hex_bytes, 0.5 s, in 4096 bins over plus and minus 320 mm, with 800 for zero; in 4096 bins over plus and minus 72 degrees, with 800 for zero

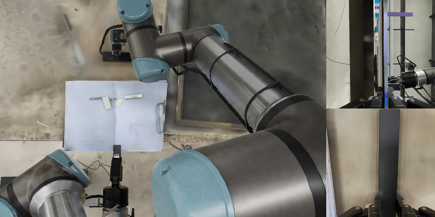R 47 846 306, 15 99 0, -1 1 100, 29. L -41 847 8, 1 -4 100, 0 -100 -4, 10. Camera 863, 11 98 16, 99 -12 0

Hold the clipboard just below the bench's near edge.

800800800800800800FF08007E3808800800800FFE
